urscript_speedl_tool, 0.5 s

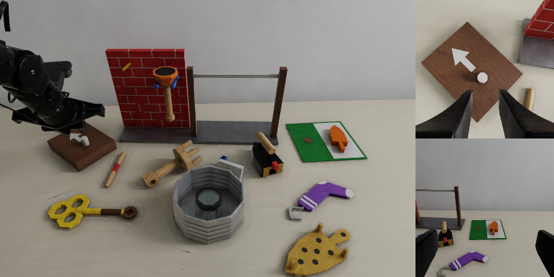R 279 217 185, -1 7 100, 100 0 1, 100. L -292 352 488, -5 86 51, 100 0 10, 27. Camera 452, -1 62 78, 100 2 0

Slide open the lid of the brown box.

speedl(in_tool([0.000, 0.000, 0.000, 0.00, 0.00, 0.00]), a=5) # right
rq_move(0) # right
speedl(in_tool([0.001, -0.001, 0.000, 0.00, 0.00, 0.00]), a=5) # left
rq_move(184) # left
